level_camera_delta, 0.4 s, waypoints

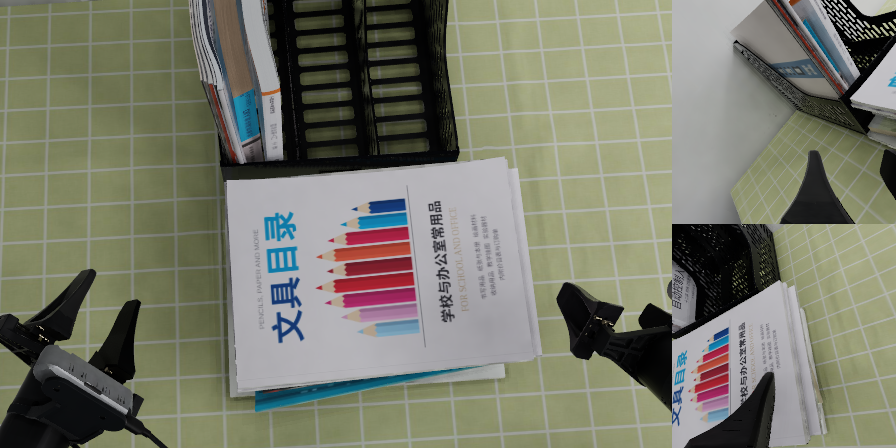R 254 920 204, -35 63 69, 84 53 -6, 100. L -203 884 204, 32 23 92, 67 63 -40, 43. Camera 1071, 0 96 30, 100 0 0

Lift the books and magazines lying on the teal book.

R490514513486498524500 L533508513512528527475
